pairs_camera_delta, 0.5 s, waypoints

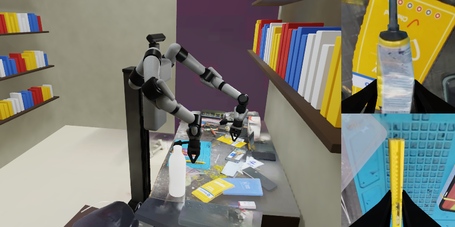R 123 256 1364, -2 94 34, 16 -33 93, 12. L 408 158 1601, -7 92 38, 45 -31 84, 43. Base. Camera 725, 0 -94 -34

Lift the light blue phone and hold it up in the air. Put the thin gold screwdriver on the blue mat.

R: position x=+2 y=+1 z=-1 rotation rx=-0.2 ry=+0.5 rz=-0.3 grip=+12 | L: position x=+0 y=+0 z=+0 rotation rx=+0.1 ry=+0.1 rz=-0.1 grip=+19 | base forward=+0 left=+0 turn_left=+0.0
